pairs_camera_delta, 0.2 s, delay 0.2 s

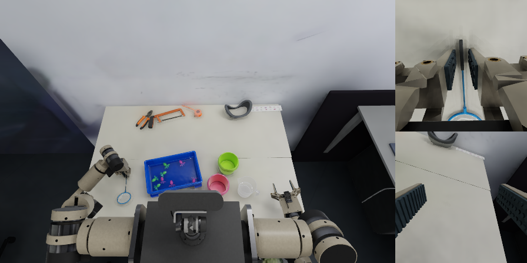R 433 265 1155, 0 -61 79, 95 -25 -19, 76. L -413 251 1293, 2 52 85, 100 -8 3, 15. Camera 1241, -2 -52 -85

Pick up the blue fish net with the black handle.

R: position x=+0 y=+0 z=+0 | L: position x=+0 y=-1 z=-5 grip=-1
